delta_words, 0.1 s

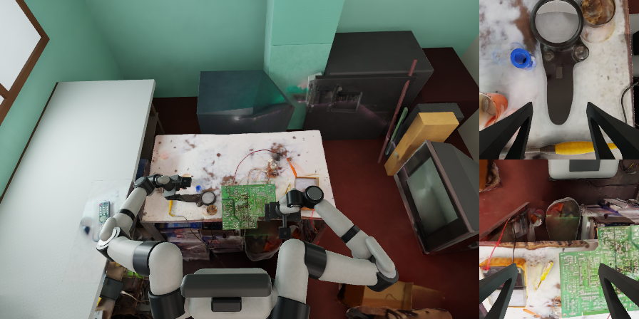R 135 1078 396, -1 100 2, -100 -1 2, 89. L -298 1184 558, 44 90 -4, -6 -1 -100, 59. Camera 1239, -2 85 53, 100 3 0

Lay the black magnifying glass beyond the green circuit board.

L right 5 down 14 near 3 tipright 1 open 1
